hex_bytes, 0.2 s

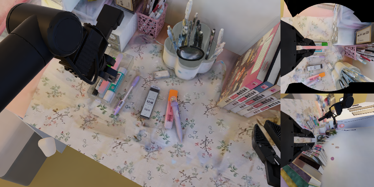R 259 612 176, -32 24 92, 94 -3 33, 21. L -90 755 367, 10 97 24, 91 1 -41, 15. Camera 833, 0 92 38, 100 0 0

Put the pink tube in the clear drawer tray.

800800800800800800CBD7FB80286D800800800EB7
